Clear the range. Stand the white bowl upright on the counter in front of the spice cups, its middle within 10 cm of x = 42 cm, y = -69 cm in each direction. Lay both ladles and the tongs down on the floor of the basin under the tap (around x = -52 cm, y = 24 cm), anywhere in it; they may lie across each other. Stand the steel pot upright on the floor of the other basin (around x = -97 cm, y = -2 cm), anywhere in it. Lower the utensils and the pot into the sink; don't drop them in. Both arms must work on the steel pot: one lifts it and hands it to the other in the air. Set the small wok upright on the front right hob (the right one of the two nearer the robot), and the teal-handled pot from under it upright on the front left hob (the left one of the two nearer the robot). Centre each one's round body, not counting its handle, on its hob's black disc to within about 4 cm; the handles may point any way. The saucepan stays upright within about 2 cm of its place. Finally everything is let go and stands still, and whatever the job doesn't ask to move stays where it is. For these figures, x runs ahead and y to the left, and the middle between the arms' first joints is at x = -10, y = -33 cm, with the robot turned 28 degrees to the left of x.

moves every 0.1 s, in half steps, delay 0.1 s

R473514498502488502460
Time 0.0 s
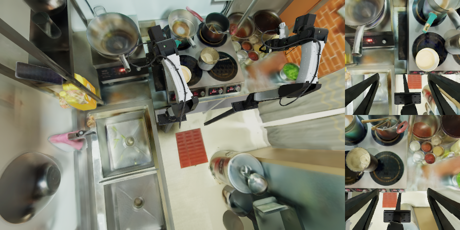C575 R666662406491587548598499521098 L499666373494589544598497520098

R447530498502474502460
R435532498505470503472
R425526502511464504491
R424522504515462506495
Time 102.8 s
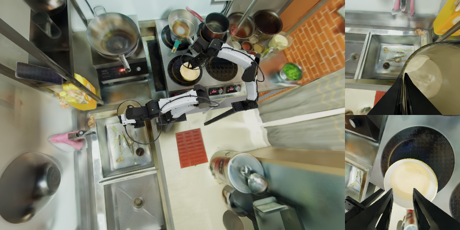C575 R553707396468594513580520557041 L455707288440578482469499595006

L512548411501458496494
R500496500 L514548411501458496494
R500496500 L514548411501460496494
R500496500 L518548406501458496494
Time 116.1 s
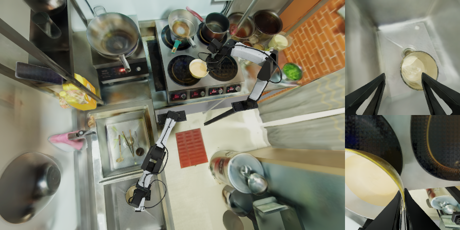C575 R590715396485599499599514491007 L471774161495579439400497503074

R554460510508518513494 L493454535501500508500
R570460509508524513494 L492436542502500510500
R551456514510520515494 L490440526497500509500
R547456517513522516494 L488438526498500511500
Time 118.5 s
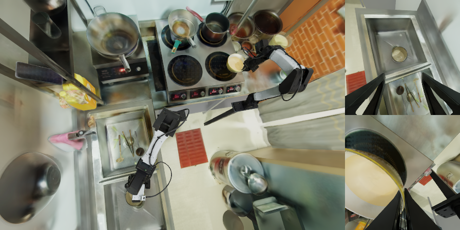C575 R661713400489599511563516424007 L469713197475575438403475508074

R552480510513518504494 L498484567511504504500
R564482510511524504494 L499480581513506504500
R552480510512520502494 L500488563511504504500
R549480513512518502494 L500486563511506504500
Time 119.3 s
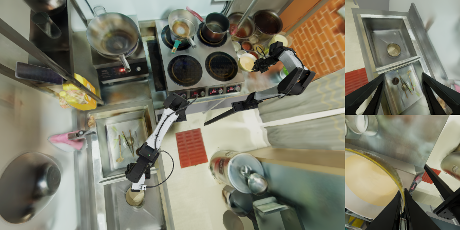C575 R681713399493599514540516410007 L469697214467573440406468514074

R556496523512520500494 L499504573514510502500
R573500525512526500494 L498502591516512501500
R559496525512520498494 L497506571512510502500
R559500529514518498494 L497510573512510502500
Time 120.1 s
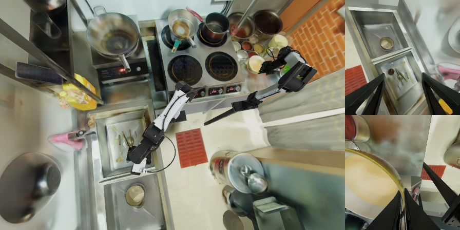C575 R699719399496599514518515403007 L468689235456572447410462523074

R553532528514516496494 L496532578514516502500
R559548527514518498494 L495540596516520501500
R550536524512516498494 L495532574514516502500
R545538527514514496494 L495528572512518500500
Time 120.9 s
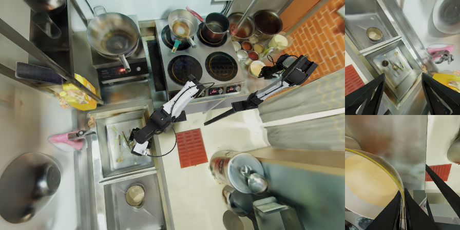C575 R711739399497599513503514401007 L467689260442571460419456539074

R545544531515510494494 L498534575516524497500
R548552533517510493494 L495536586516528497500
R539544526515510494494 L497532573514524498500
R526520526513506494494 L498530561514520496500
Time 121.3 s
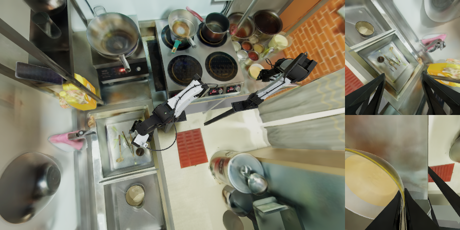C575 R715747400498599514500514401007 L467689269437570468425453546074

R521496529515504494494 L498534553513518494500
R519486529515502494494 L498534549513516494500
R516486524513502494494 L499532543511514494500
R513486520512502496494 L499530535511512494500
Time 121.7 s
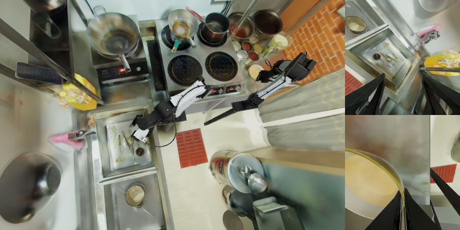C575 R717750401500599516499516401007 L467690278433570476430451553074

R511486519510502496494 L498528529509510494500
R509488517510502498494 L498528527509510493500
R508488515508502499494 L498528527509510493500
R506488513508502499494 L498528527509510494500
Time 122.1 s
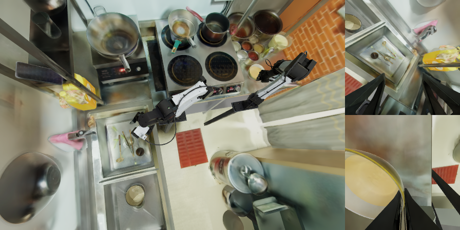C575 R718750402501598518498518402007 L467689281432570479433451555074

R504490510 L499528522509508494500
R503490508 L499528516509506494500
R503490506 L498528511509504493500
R503492504 L497528509507502493500
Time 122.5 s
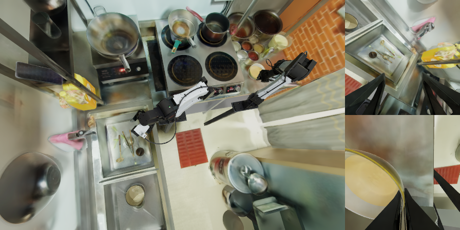C575 R718749403501598520497520402007 L467689283431570482435450557074

R503494504 L497528509507502493500
L497528507507502493500
L498522502505500493500
L498514500
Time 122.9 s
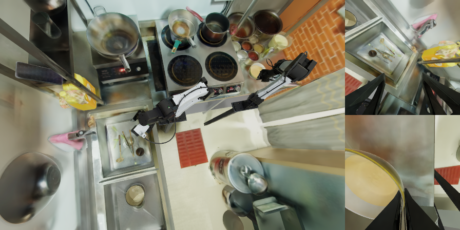C575 R718749403501598521498521402007 L467692284432572484434450556074

L498506500
hold
hold
L499498531502514502500
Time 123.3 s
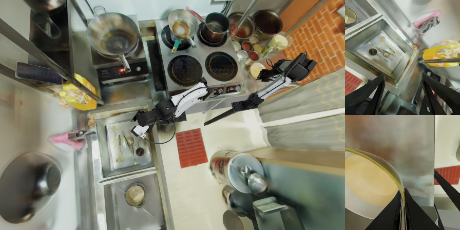C575 R718749403501598521498521402007 L467693284433573484433451556074

L498498561505526503500
L499498569505530503500
L506500578507532503500
L511500581509534503500
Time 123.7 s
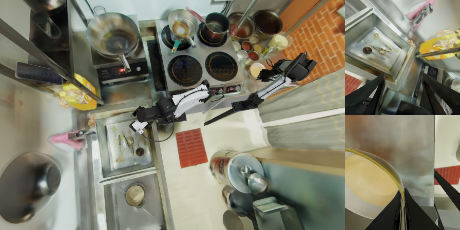C575 R718749403501598521498521402007 L466693292431572494442449563074

L511502571508530501500
L516504572508532499500
L518504578508534499500
L517502568508530499500
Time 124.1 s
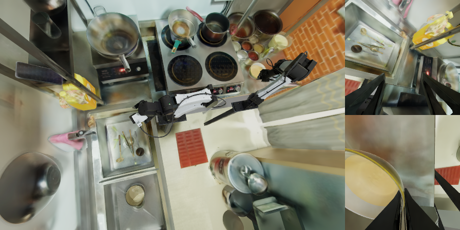C575 R718748403501598521498521402007 L467693306430571512457446572074

L521502572508532499500
L524502573508534499500
L522500565508530499500
L527500567508530499500
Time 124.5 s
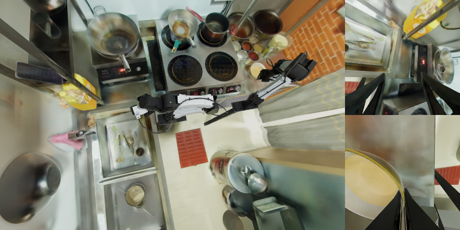C575 R718748403501598521498521402007 L469693317433570526470444577074

L531500568508532497500
L528500560506528499500
L530498560508530497500
L534498563508532497500
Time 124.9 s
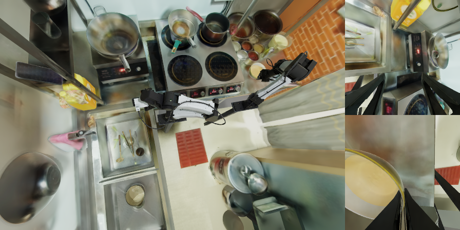C575 R718748403501598521498521402007 L473693328440570540484441579074

L529498554506528499500
L531498558508530499500
L534496561508532499500
L529494558508528499500
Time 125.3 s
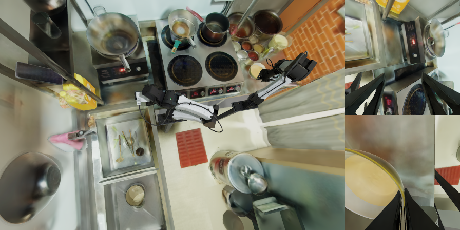C575 R718748403501598521498521402007 L478694337450570551497439580074

L528490564508530499500
L529492566508530499500
L526492563508528499500
L526490565508526501500
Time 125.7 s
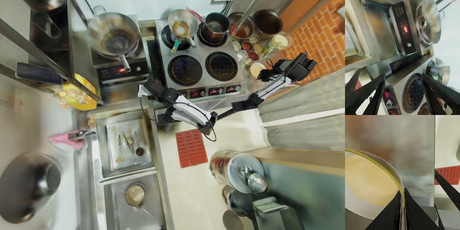C575 R718748403501598521498521402007 L486694349465569563513437577074

L529488568510526500500
L532490572508528501500
L530490572508524499500
L528488573508524499500
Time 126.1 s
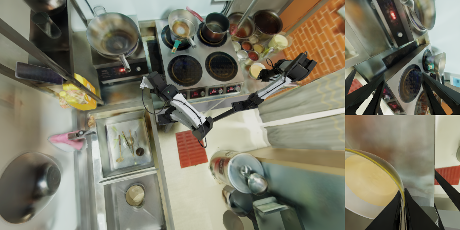C575 R718748403501598521498521402007 L492694359477568569523435572074

L531484578510524500500
L515478556511514502500
L517472558513514504500
L521468566512516502500
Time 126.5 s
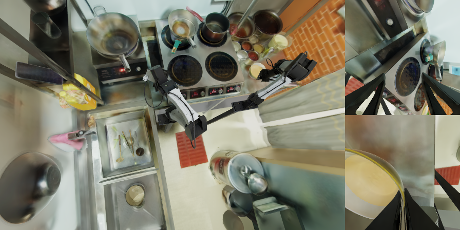C575 R718748403501598521498521402007 L499697369491570571530434569074

L535466580514522502500
L521464566514516502500
L521464568514514502500
L528460573516516499500
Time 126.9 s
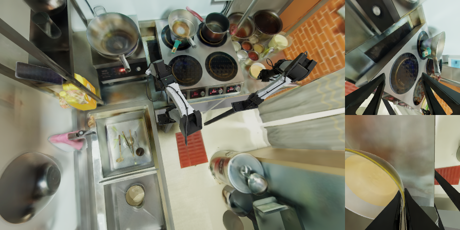C575 R718748403501598521498521402007 L505698378501570572536433565074

L540456587518520499500
L525460567516514499500
L527460567516512499500
L530460574516514497500
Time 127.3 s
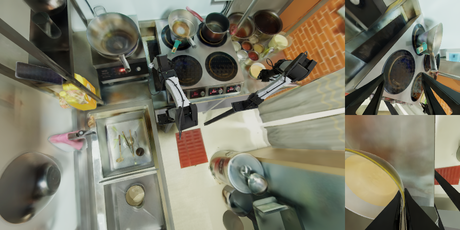C575 R718748403501598521498521402007 L511697387510568573540431560074

L544462588515518496500
L529464568514512498500
L529462568514512498500
L532460574515512496500
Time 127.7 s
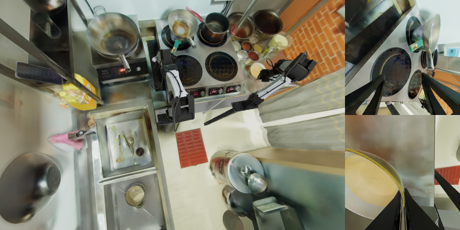C575 R718748403501598521498521402007 L518696397518567572543429555074

L544462588515516494500
L533466568514512496500
L533466568514510496500
L536464573513508494500
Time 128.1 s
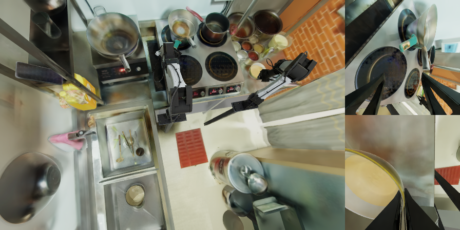C575 R718748403501598521498521402007 L524696406525565572545427551074

L546464588511512494500
L533468568511508494500
L533470566511508494500
L535472569511508494500
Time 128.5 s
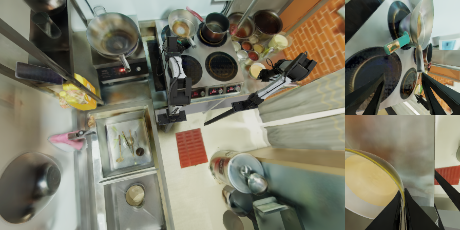C575 R718748403501598521498521402007 L530695416530564571546425548074

L546474586509510493500
L535474567509508494500
L535478565509508493500
L537482569509508493500
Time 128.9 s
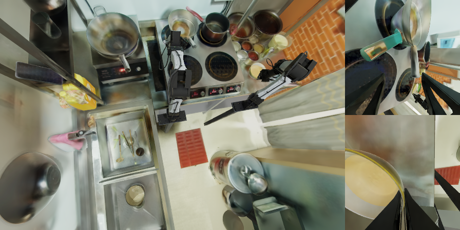C575 R718748403501598521498521402007 L537695426536562570545423545074

L543484580509508493500
L537486565509508493500
L531490554507506495500
L524488549507504495500
